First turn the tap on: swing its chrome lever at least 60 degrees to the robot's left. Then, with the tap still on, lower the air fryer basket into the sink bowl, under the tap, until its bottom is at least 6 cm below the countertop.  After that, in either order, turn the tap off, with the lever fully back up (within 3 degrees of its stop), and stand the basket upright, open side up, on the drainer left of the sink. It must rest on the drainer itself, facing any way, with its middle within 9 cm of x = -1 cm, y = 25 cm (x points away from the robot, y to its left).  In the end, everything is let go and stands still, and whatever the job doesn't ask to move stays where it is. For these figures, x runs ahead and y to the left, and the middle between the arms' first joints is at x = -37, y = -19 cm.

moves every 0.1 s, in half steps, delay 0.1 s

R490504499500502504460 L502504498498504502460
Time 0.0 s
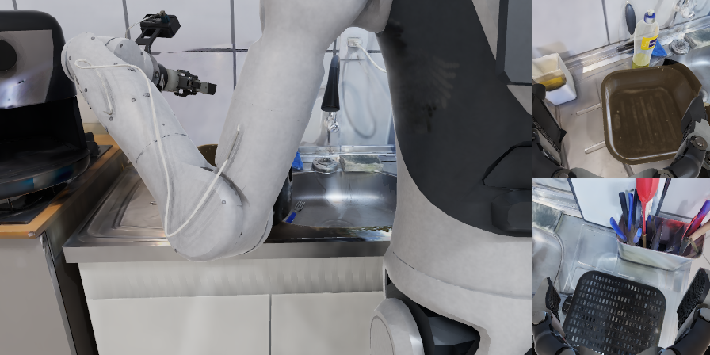C523 R654539494475558577596503529121e677553383 L461538461532531590594502465121e485556354

R480506501500502508460 L504510494498506504460
R456516501497502516460e509494486 L509524488495514510460
R438522500497506524460e507496484 L513534483493520514465e459464454
R430530498495506524460 L513538481489522515477e443448439
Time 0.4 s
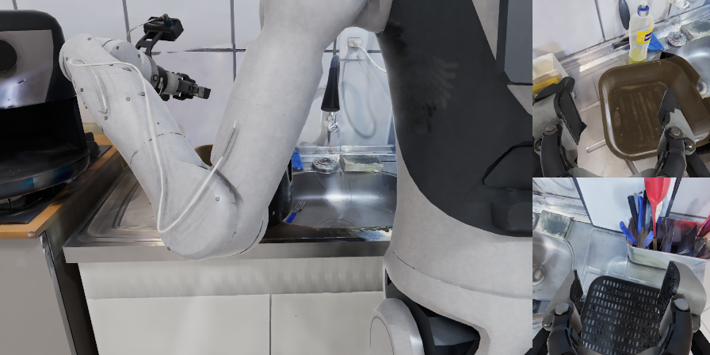C523 R648541495472557578596512526073e676554382 L462540459537533587591506459072e482554352

R426530498495504526460 L513544477487522515489
R436524500497504524460 L511536481489518513500
R436522500497504524462e476516493 L513548475485520515500e420378435
R430524500496506526476e473518490 L517546477487522515500e426376456
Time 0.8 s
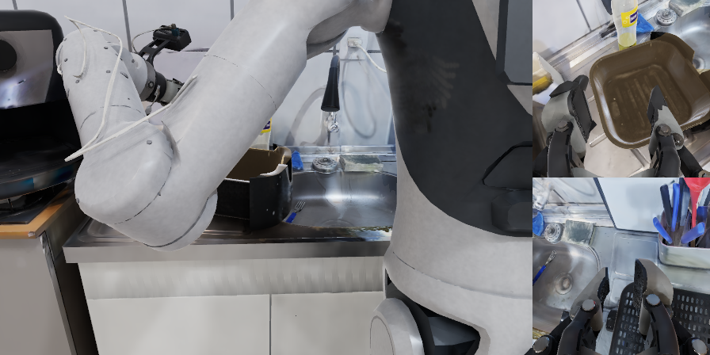C523 R636546495466554577593529521016e672557381 L464546456545541579584512447055e468538338

R436524498497504524493 L513546477487520513500
R434524498497504524500 L513542477489520513500
R430524500495506526500 L513540479489522513500e458418502
R434524498495504524500 L511536481489520513500e461426508
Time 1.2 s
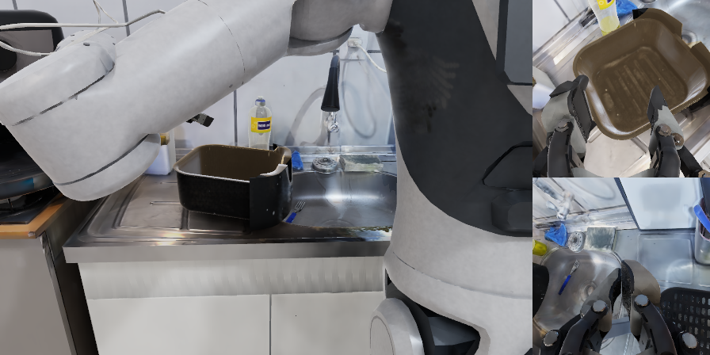C523 R624551495461549578588544517000e665561379 L467553452551550570574516434055e458520334

R436524500496506526500 L509536480489518513500
R434528502494508528500 L511536479491520516500
R436526498495504524500 L511530481493520514500e477454517
R438522506495504524500 L511532481491520514500e477454521
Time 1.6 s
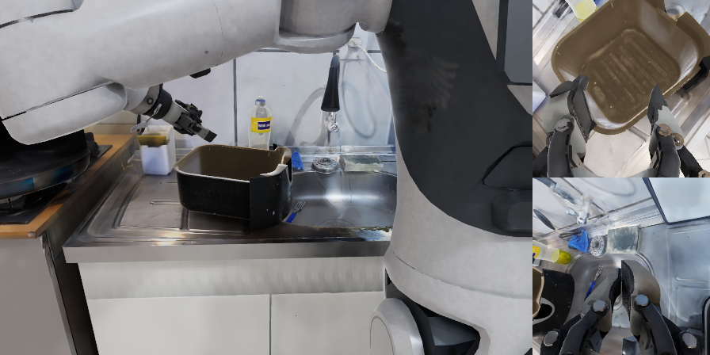C523 R612555496456544578580559512000e655565377 L469560448555559559562519424055e452509336

R435524516495504524500 L511538479489522515500
R441520517495504522500 L511532483491518512500
R442512525495502520500 L511528485493518512500
R440510537495500520500 L513534481491520514500e483466525
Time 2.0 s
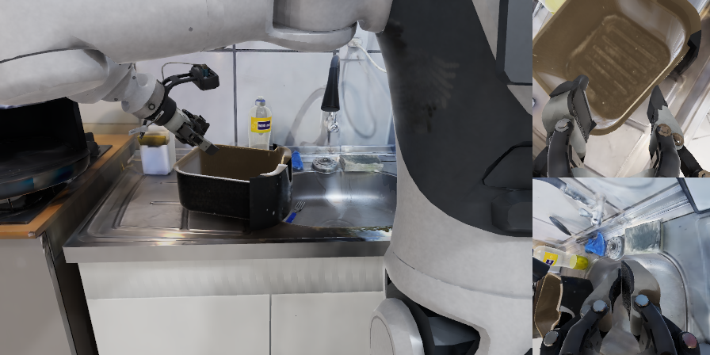C523 R600560499452539578570571508000e645567377 L471566444556568548549520415055e448502340

R442508539495500518500 L513532481491520512500e484466527
R444506541495500516500 L513530481491520514500
R441506547495500518500 L511532483493520514500
R443506547495500518500 L513530483493520512500
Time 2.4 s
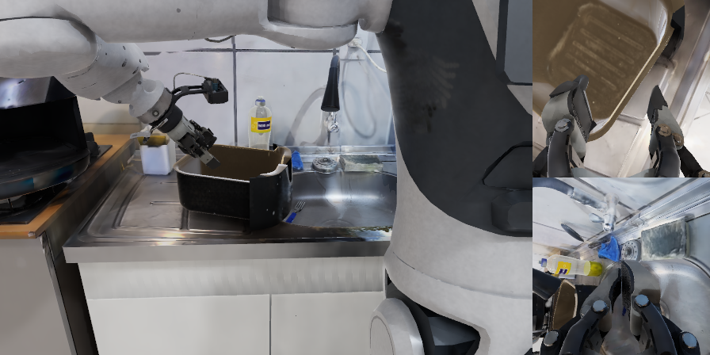C523 R590562506448536577562579504000e636568384 L473573441555575536534519408055e445498345

R443504547495498518500 L513528483491516512500
R443504547495498516500 L511524485493514510500
R447504543495500514500 L511522487496514508500
R464500526495500510500 L509514490496510506500
